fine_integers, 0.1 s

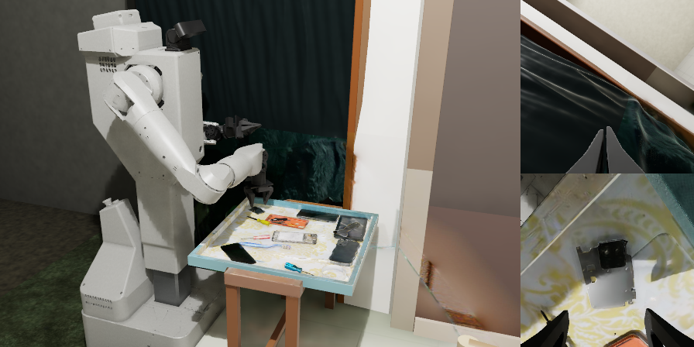R 342 158 41, 0 -1 -100, 68 73 -1, 60. L 303 261 344, 97 0 26, 22 -52 -83, 3. Camera 1020 -1649 877, -33 88 -34, 94 35 0
34223,15839,4110,11492,29216,-187,5999,30273,26130,34352,-13466,7644,-17560,273

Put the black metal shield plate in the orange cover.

33530,16572,4224,10241,29633,-75,6142,30287,26124,34332,-13472,7645,-17564,267
